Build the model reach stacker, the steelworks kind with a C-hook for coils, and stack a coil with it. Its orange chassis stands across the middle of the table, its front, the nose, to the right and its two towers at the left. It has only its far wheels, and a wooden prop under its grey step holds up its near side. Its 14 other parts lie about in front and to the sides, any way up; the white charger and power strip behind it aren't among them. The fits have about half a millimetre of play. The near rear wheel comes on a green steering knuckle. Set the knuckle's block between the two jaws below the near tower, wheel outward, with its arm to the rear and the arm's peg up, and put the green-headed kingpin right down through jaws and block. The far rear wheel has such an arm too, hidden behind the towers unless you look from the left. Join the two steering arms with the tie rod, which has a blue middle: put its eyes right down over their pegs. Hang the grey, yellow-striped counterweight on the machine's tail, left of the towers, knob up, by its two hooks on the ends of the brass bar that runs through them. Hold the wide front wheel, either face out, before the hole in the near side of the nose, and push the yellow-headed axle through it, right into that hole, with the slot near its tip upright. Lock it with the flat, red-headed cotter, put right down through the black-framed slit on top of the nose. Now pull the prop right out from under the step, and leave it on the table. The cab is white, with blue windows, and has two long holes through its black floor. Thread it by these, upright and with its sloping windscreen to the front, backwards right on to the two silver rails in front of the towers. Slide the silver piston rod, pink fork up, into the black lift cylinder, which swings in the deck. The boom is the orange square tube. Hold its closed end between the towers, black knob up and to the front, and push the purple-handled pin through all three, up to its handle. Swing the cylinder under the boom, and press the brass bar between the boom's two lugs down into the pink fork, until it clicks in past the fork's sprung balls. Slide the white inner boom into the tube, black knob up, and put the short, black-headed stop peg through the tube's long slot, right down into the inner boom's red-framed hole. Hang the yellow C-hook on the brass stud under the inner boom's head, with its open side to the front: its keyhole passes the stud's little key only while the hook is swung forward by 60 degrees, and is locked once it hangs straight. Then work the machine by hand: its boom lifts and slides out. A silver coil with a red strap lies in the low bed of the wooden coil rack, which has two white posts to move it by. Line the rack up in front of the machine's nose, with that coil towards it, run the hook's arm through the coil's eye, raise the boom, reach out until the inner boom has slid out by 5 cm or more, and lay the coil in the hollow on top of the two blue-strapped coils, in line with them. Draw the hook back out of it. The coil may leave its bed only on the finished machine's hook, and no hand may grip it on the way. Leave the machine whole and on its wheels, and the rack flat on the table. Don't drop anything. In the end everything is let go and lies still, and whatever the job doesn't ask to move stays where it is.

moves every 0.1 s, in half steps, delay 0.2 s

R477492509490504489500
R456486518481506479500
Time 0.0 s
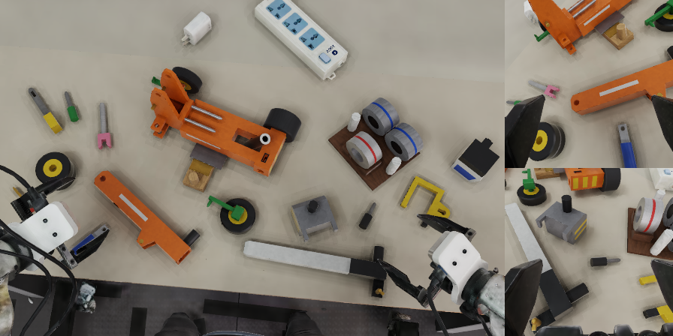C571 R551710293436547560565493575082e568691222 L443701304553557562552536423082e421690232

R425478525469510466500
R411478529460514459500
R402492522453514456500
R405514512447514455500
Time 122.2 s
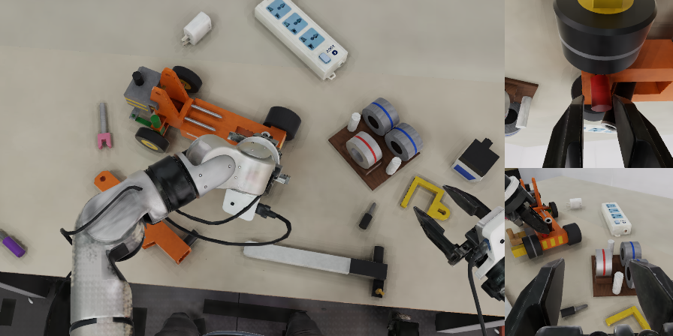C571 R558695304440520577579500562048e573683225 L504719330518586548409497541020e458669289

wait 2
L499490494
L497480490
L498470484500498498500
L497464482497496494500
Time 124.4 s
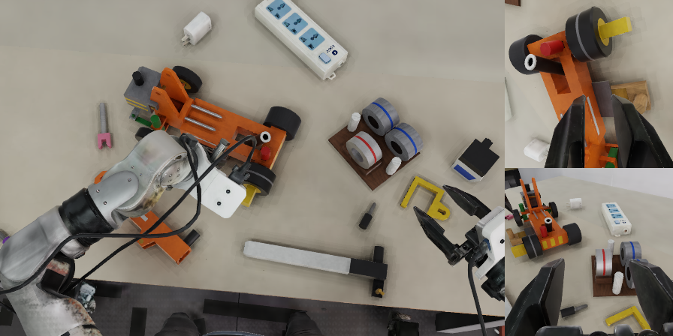C571 R558695304440520577579500562048e573683225 L486709319536589526443544430019e434676278

L467504497468446458506
L467506497468446458506
L465506499468446458510
L462508501468446458507
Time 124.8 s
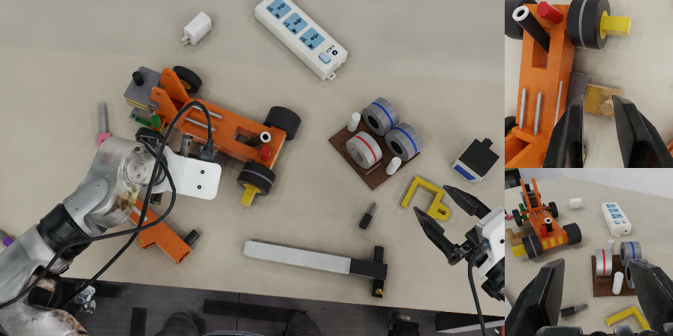C571 R558695304440520577579500562048e573683225 L480711318548585522481535408022e429679273

L460510502467446456509
L460508506469446456506
L468504505477458465506
L478498503482470474500
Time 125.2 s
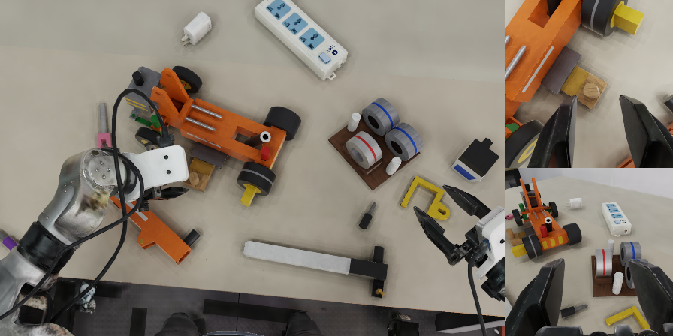C571 R558695304440520577579500562048e573683225 L473715318560577523519514403033e426683267

L490494501492484485500
L498496500497494492500
hold
hold
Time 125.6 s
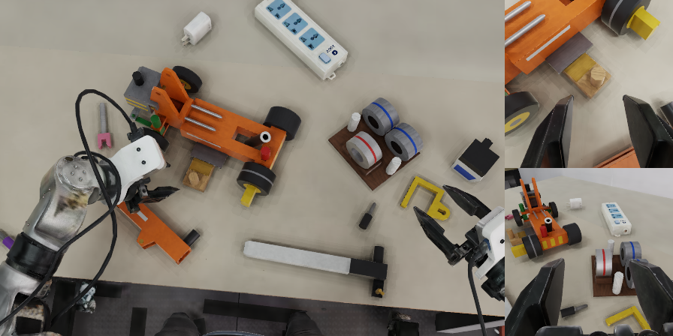C571 R558695304440520577579500562048e573683225 L470716319565571527537501407037e425686264

L502496498
L502496498
hold
hold
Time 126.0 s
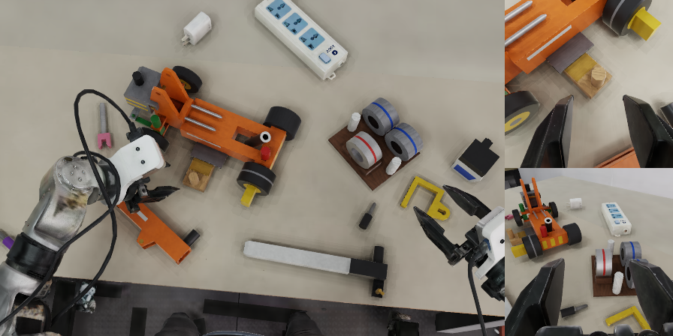C571 R558695304440520577579500562048e573683225 L470716319565570527538501407037e425686264

hold
hold
hold
L511518505
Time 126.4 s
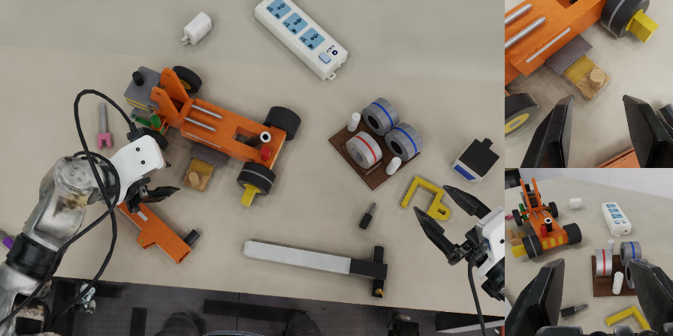C571 R558695304440520577579500562048e573683225 L470715319566570527537501407037e425686264

L521532509
L524540511
L518536514
L516528512
L515526508
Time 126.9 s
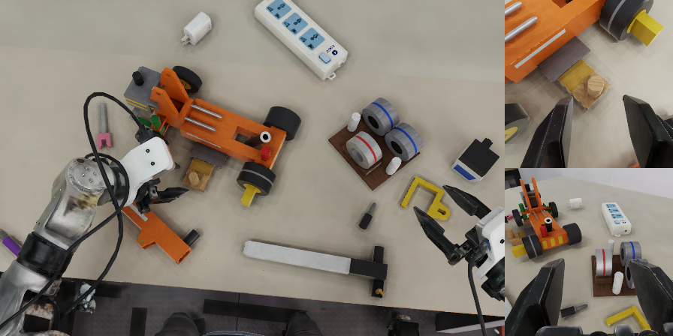C571 R558695304440520577579500562048e573683225 L473719319567569527537500407037e427688265

L513520506
L511516507
L511514507
L511514507
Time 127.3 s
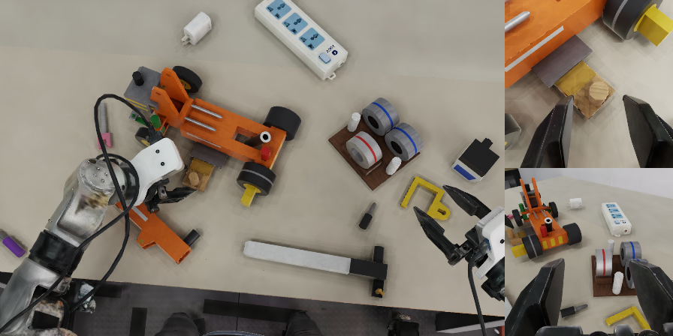C571 R558695304440520577579500562048e573683225 L476723321567569527538500407037e429690266

L513514506
L511512505
L507508503
L505504503
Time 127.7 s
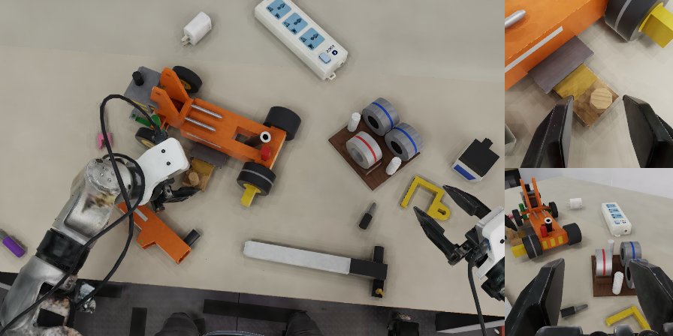C571 R558695304440520577579500562048e573683225 L477725321567569527538500407037e431691266

L504502501500500502462
L504500501500500502462
L504500501500500502477
L504502499500502502488
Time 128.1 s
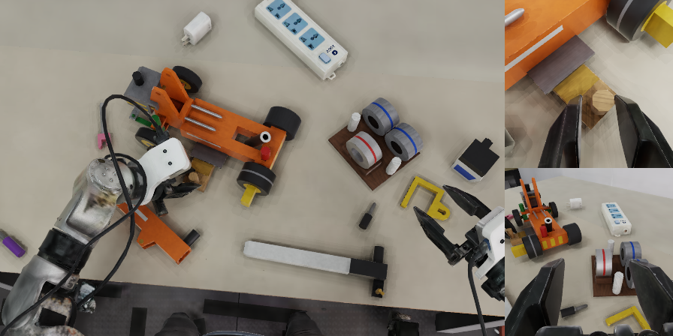C571 R558695304440520577579500562048e573683225 L477726322566570528538500408019e431692267

L504502499502502500488
L504502499502500500488
hold
hold
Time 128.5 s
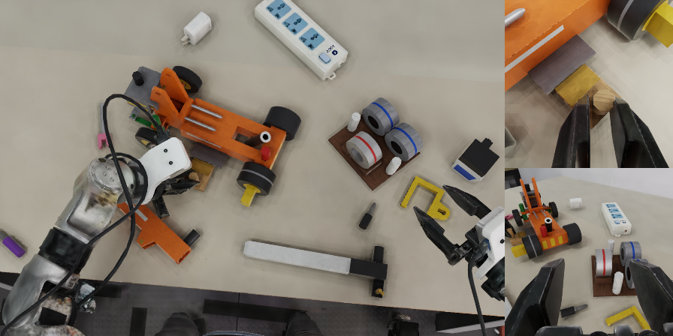C571 R558695304440520577579500562048e573683225 L477726322566570527538501408014e431692267

hold
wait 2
L498500488
L493500479
L493500479
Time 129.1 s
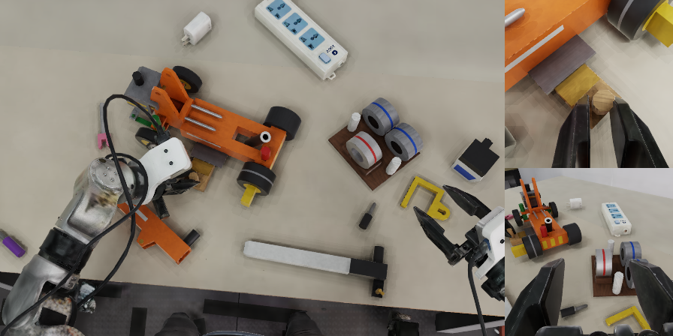C571 R558695304440520577579500562048e573683225 L477726322565570528538501408014e431692267

L488502475
L486502476
L486500476
L490500483
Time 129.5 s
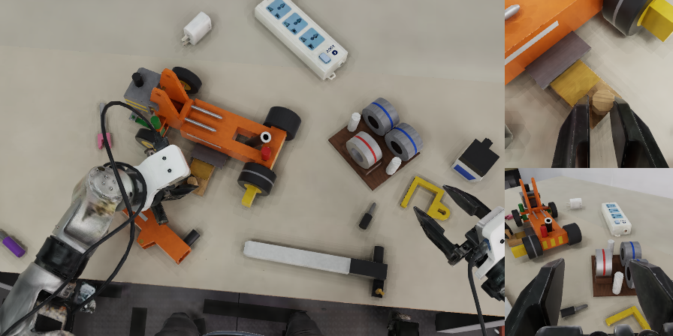C571 R558695304440520577579500562048e573683225 L477726320565570530539504408014e429692264

L490500485
L488500486
L486500484
L488500484
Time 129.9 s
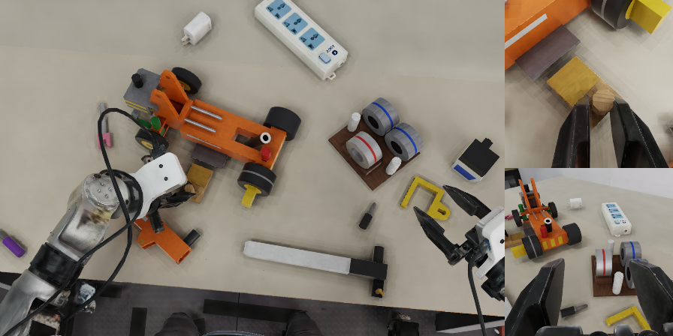C571 R558695304440520577579500562048e573683225 L476726317566570529538503407014e428692262

L488500488
L491500493
L493500497
L494500499
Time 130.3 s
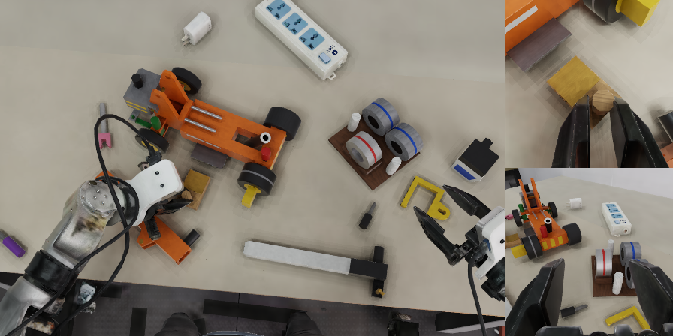C571 R558695304440520577579500562048e573683225 L475726314566570528537502407014e426692260

L494500499
L494500499
L496500499
hold
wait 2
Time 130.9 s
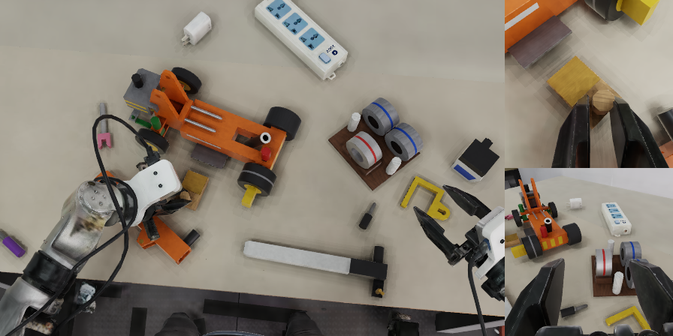C571 R558695304440520577579500562048e573683225 L474726314566570528538502408014e426692260

hold
R510504501497514507500 L498500500498500500514
R521506503496530515500 L498500500498500500512
R533506503493546525500 L493492497500500500509
R539504505494556529500 L487484496
R543504506492562531500 L483476492
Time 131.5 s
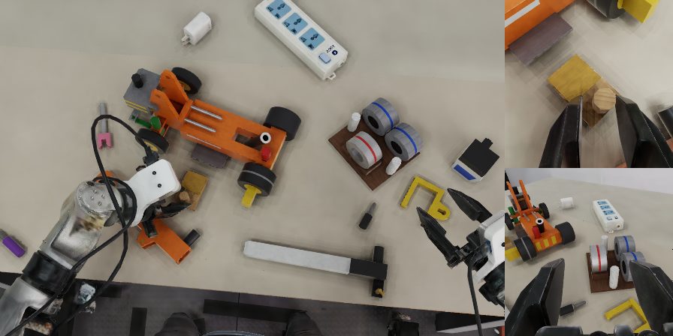C571 R561696304448520583585506552048e572684222 L474726314565570528539501408024e426691259

R543506506492564531500 L483472492
R546512508490564528500 L474456490504502497500
R548520509487566524500 L466442489506504497500
R553530515480566519493 L442436488518498481500
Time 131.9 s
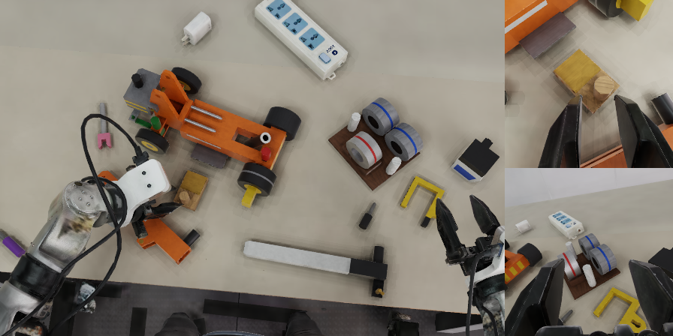C571 R568698305480518596596524516048e569687217 L470722313565570529539502408024e423689257

R551536517478566515493 L424434489529492464500
R552550523471564508485 L422416505534480453500
R552560525466562503488 L431386528538470452500
R555570529459560498482 L440382531533466451510
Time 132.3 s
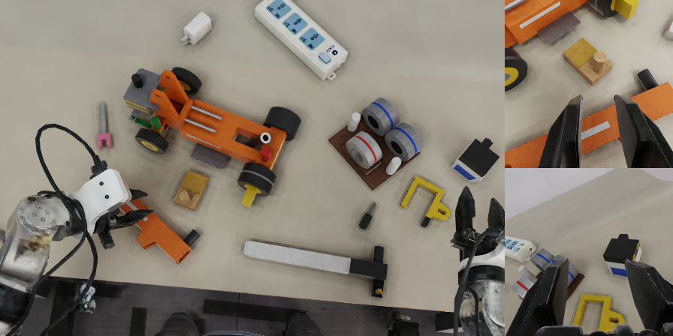C571 R578702308518527595590534473039e567692221 L459714309572560536542503410024e419686248

R554578527455558496487 L437394525527464450510
R552578523454554492484 L448424518521470461520
R549570521456548490490 L459454510514478470516
R541564516460540492492 L478480503506488485509
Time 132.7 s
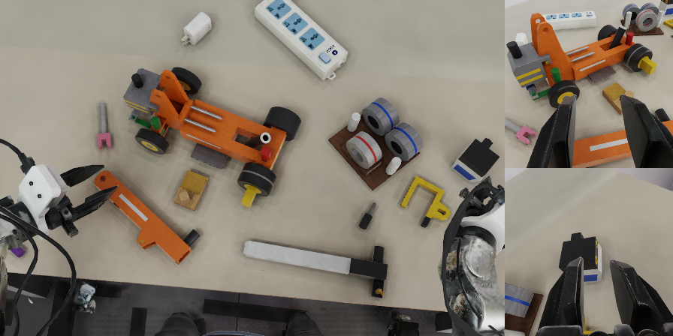C571 R587711314549545575573526437016e565695235 L448696314575530559561504421036e419688241

R536554513466536491500 L488492502503494493500
R528544510473528492493 L496498499
R526530510479524491500
R515516508487514492500
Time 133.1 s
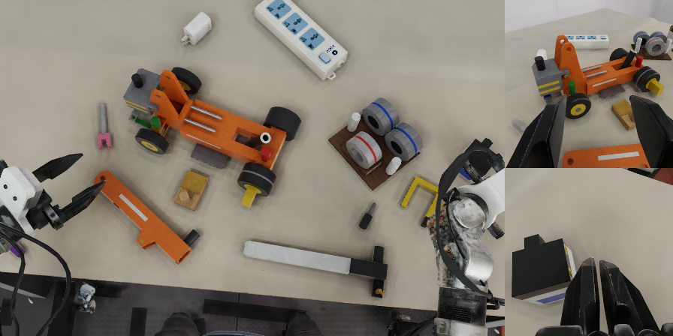C571 R594721318565557550556509417001e561695250 L444692314573521565566502425048e420690240

R505506505493504493500
R499496504497498492500
R495490509499496494500
R493490509499496494500
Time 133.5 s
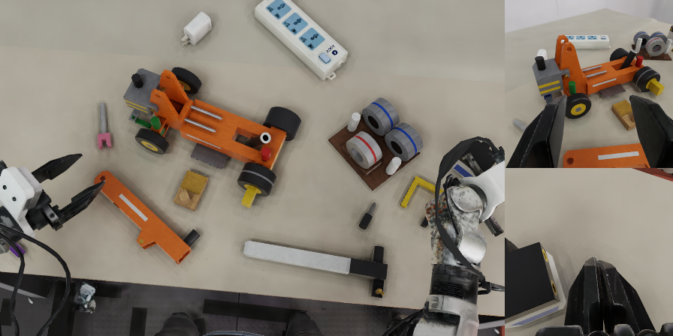C571 R597725318570559539548501412000e558693256 L444692314573521565567501425048e420690240

R493490511501496494500
R495492509
R495494509
R495496507
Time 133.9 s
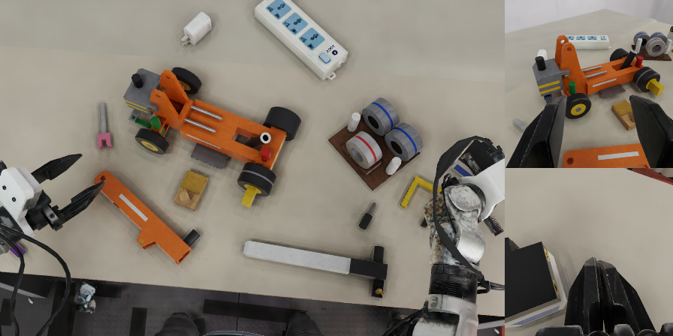C571 R597725318571558539548500412000e558693256 L444692314573520565567501425048e420690240

R498498502
hold
hold
hold
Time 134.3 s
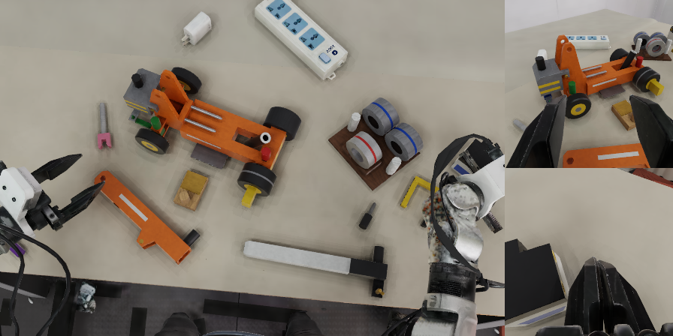C571 R596724319572557540549500413000e558693256 L444692314573520565567501425048e420690239

hold
R500524498
R500546498500498502500
R496554499
R494546499
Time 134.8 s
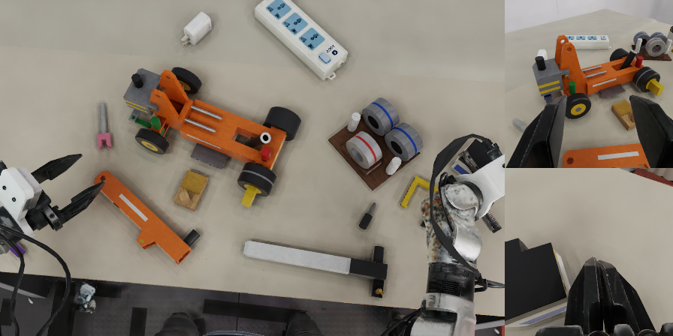C571 R596726320571557541549501413000e558693257 L444692314573520565567501425048e420690239

R484528504
R479510511
R474500516
R472500516
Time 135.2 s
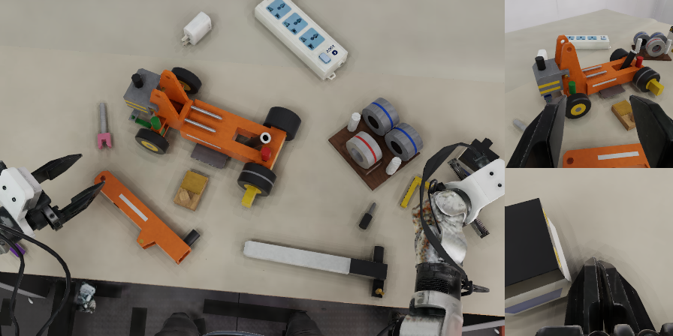C571 R594733320571558541549501413000e555695258 L444692314573520565567501425048e420690239

R472500514
R472498514
R485480508
R498464502
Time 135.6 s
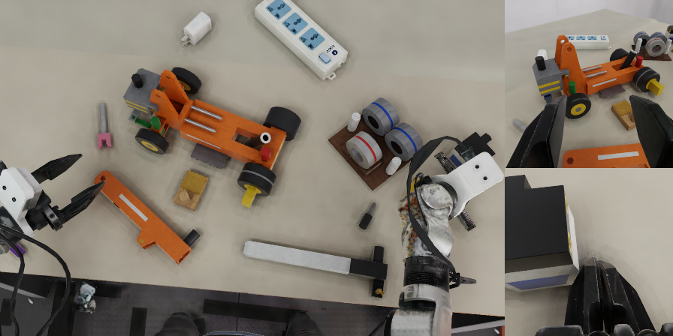C571 R589733322570558541550501413000e553695259 L444692314573520565567501425048e420690239

R502452500
R503456493
R503472493
R498490498
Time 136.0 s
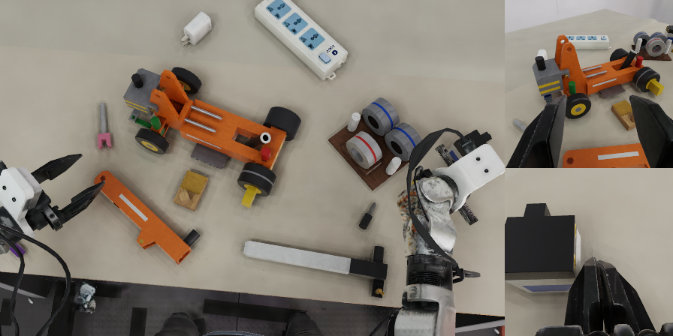C571 R589726323572556541550500413000e554695259 L444692314573520565567501425048e420690239

hold
hold
hold
hold
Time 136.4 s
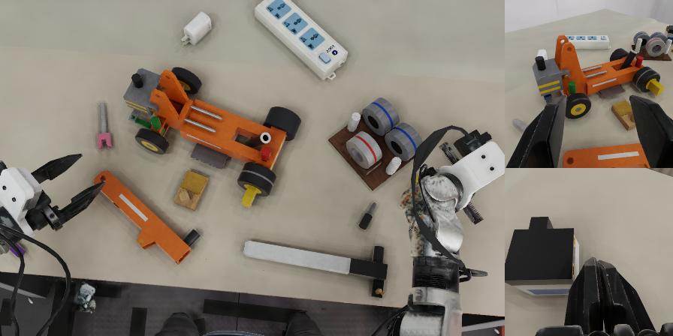C571 R589724323571557541550500414000e555694259 L444692314573520565567501425048e420690239

hold
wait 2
R497500492502490500500
R494498485504480497500
R483494480506464497500
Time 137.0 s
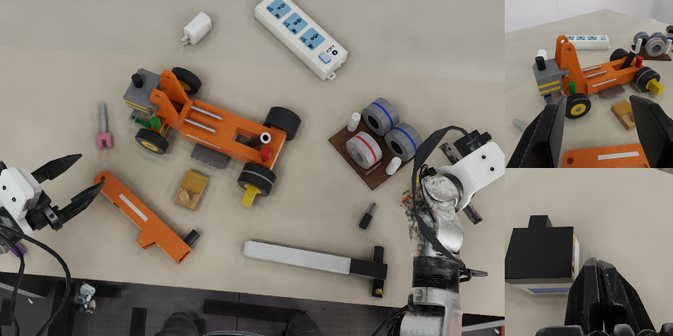C571 R589724322571557541550500414000e556694257 L444692314573520565567501425048e420690239

R475490483508456499500
R467486484508444499514
R467482484510440499505
R464480489508438497507
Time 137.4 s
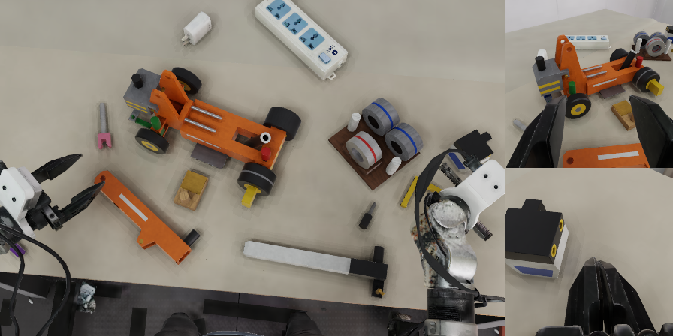C571 R588724318563555555566500425001e561696248 L444692314573520565567501425048e420690239

R461480493508438497505
R466482505506450497532
R473486512504464497527
R487492510502482498515
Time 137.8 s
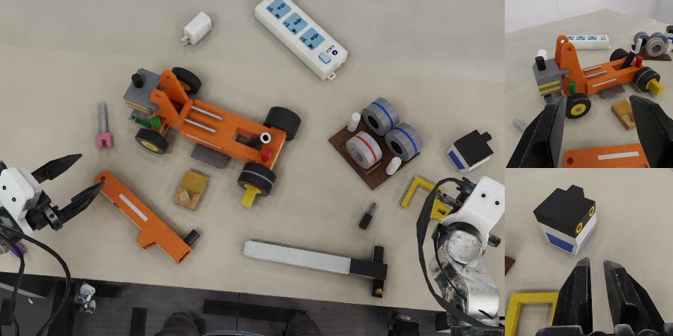C571 R583721315539552576589501454015e567693237 L444692314573520565567501425048e420690239

R498498502500494498500
R506500497
R508498497
R508498497
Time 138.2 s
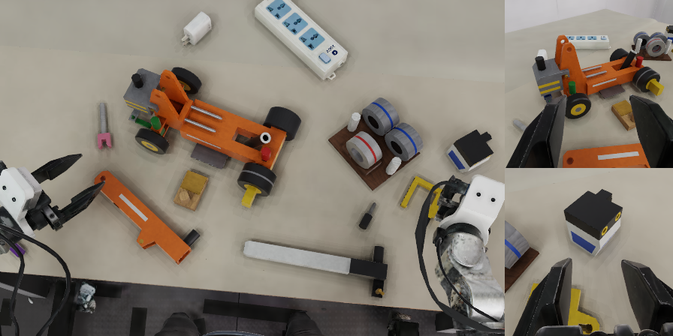C571 R580720317530551581594501465036e569691236 L444692314573520565567501425048e420690239

R508498497
R506498499
R506500499
R504500497
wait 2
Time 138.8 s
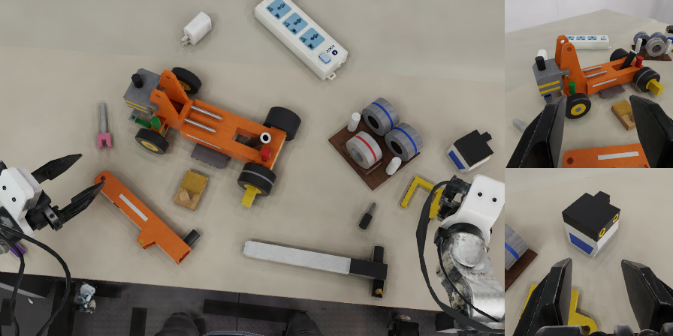C571 R580720317530550581594500465036e569691236 L444692314573520565567501425048e420690239

hold
hold
R514510514496506503463
R530518528490514503463
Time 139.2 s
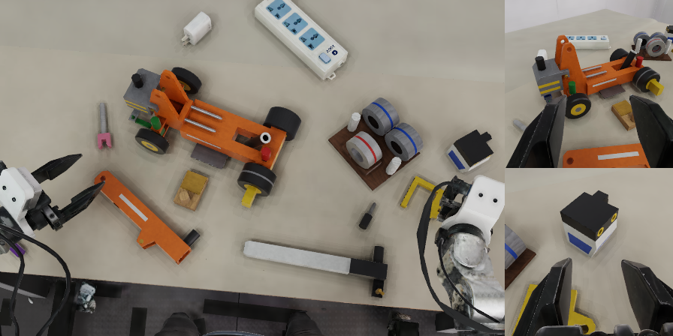C571 R581720317530550581594500465036e568691237 L444692314573520565567501425048e420690239

R537522531488518504477
R531528520488514504500
R524526515490512503500
R520520515492510503500
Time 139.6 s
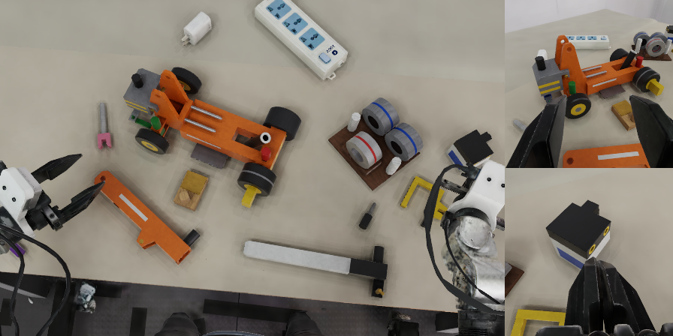C571 R585721321535554577591501458000e567691243 L444692314573520565567501425048e420690239

R510516511492506501500
R505508503
R498504502
R494502503
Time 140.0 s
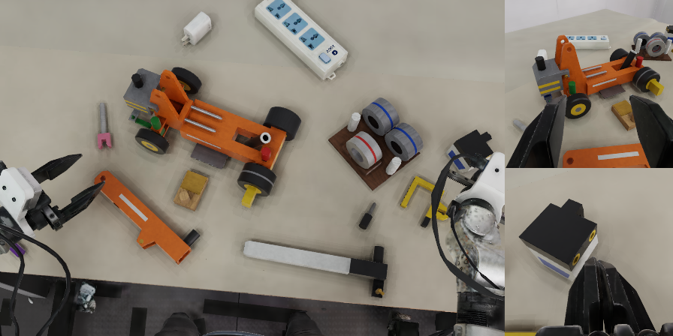C571 R589724323539557572588501452000e566690247 L444692314573520565567501425048e420690239

R495500505
R495500505
R495500505
hold
hold
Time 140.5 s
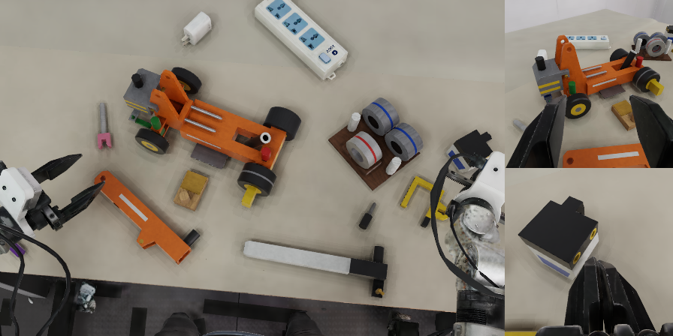C571 R588724323539558572588500452000e566690247 L444692314573520565567501425048e420690239

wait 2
R500522500
R500544500
R499548504
R495544507
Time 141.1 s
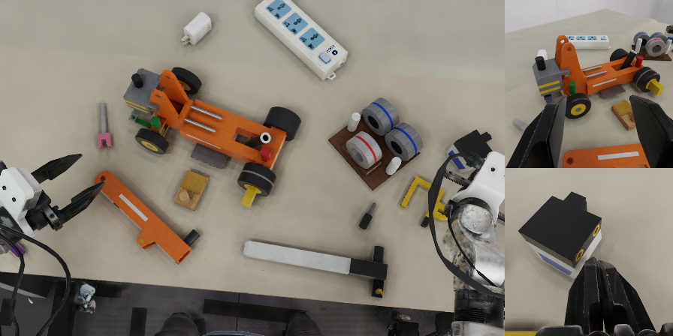C571 R588726324538558572588500453000e565691248 L444692314573520565567501425048e420690239

R492524513
R487508520
R483502521
R481500521
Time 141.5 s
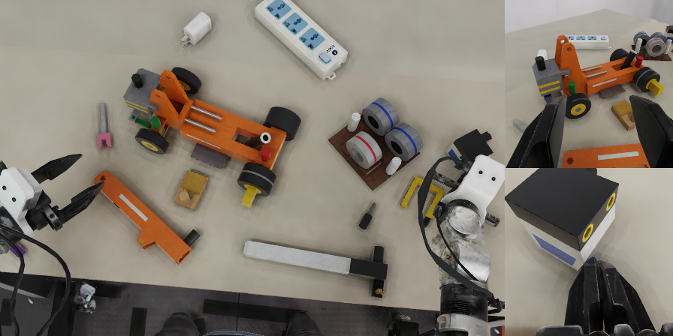C571 R586733325538558572588500452000e562693251 L444692314573520565567501425048e420690239

R481500521
R481500521
R489482510
R498466500
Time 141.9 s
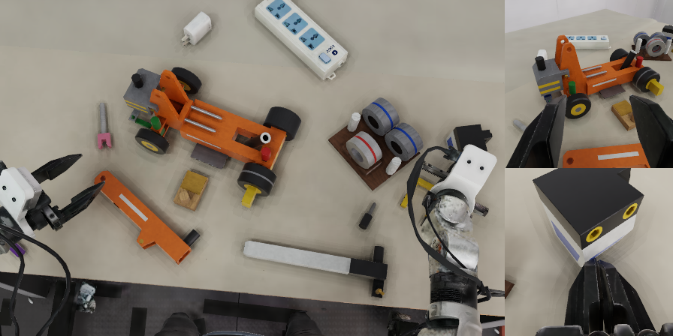C571 R582733329538558572588501453000e560693254 L444692314573520565567501425048e420690239

R501454494
R501454492
R499472492
R497486496
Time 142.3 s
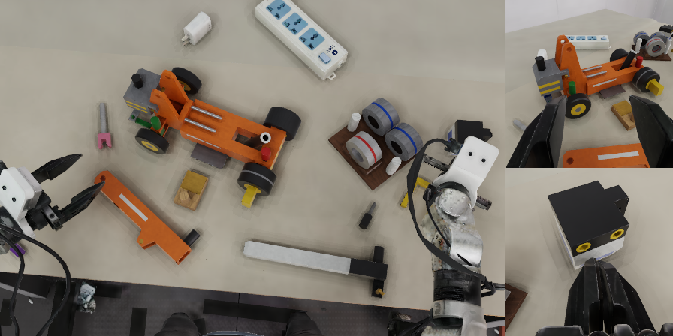C571 R583727330539557572588499453000e561692254 L444692314573520565567501425048e420690239

hold
hold
hold
hold
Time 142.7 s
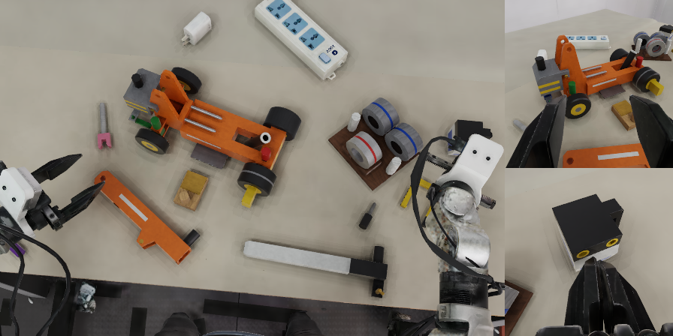C571 R582724329538558572588499453000e562691253 L444692314573520565567501425048e420690239

hold
hold
hold
hold
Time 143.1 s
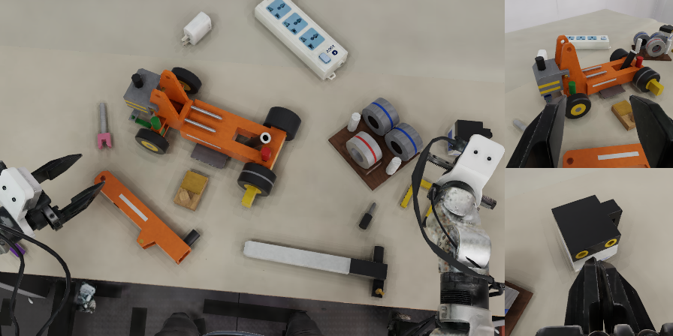C571 R582724329538558572588500453000e563691253 L444692314573520565567501425048e420690239

R501500492502492500500
R500496486504486499500
R495488480508472501500
R489482481510464503500
R491478477510456501514
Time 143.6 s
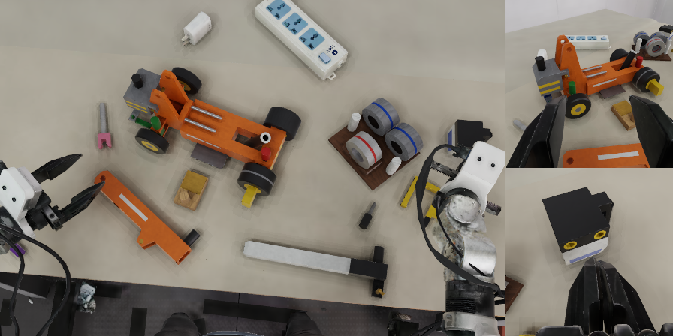C571 R584724327535557574590499457000e564690250 L444692314573520565567501425048e420690239

R489470481512450500509
R495468495512460496540
R499470510509472495540
R502482512505488495540
